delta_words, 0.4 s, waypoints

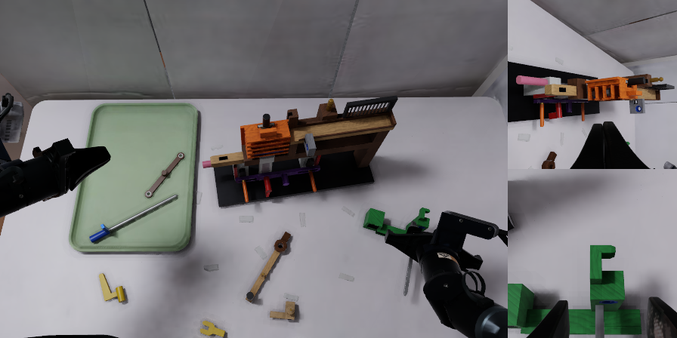R 334 767 215, 22 71 67, 95 -1 -30, 44. L -232 548 271, 66 45 60, 52 -85 6, 0. Camera 864, 0 91 41, 100 0 0

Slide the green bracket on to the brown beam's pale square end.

R right 9 down 50 away 23 tipaway 1 cw 1 open 1
